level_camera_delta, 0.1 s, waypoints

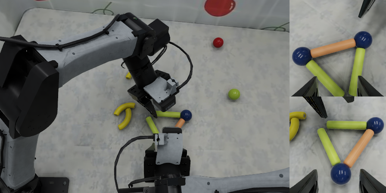R 45 599 125, -2 67 74, 100 1 1, 49. L 41 591 228, 41 76 -51, -78 0 -63, 44. Camera 678, 0 91 41, 100 1 0

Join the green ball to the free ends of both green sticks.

R502502494493484493501 L540500520499487496507
